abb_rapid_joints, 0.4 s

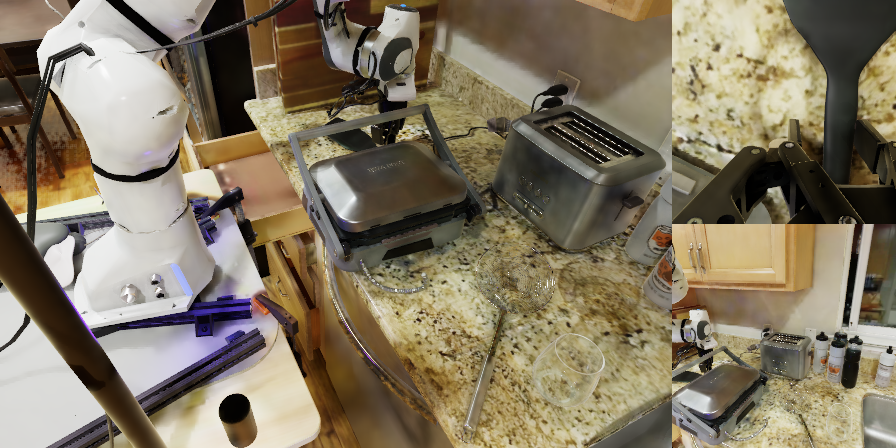R joints 17 45 8 -104 -9 148 93, 573 269 31, -3 1 -100, 89 46 -2, 41. Camera 38 -569 664, 31 67 -68, 91 -42 0
MoveAbsJ [17.2,45.1,7.7,-103.6,-8.9,148.3,92.8], vmax, fine, tool0;
g_MoveTo 41.4;

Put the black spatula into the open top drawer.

MoveAbsJ [18.4,49.2,6.7,-100.0,-10.3,149.6,92.8], vmax, fine, tool0;
g_MoveTo 41.9;
